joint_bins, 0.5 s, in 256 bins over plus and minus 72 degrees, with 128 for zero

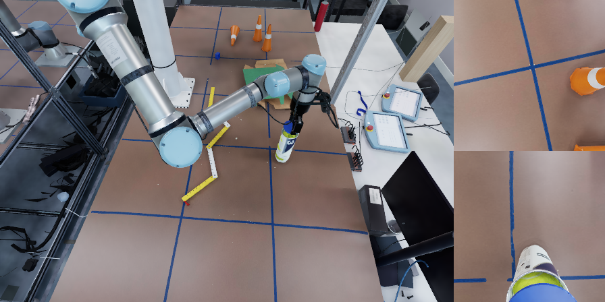R joints 70 -59 90 -103 130 28, 654 -461 245, 0 0 -100, -1 -100 0, 74. L joints -91 -84 -101 -94 -134 6, 476 810 246, 11 3 -99, -22 -97 -5, 87. Camera 421 -1128 995, -4 57 -82, 100 7 0

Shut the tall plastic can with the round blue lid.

124 120 133 148 120 141 98 128 128 128 128 128 128 254
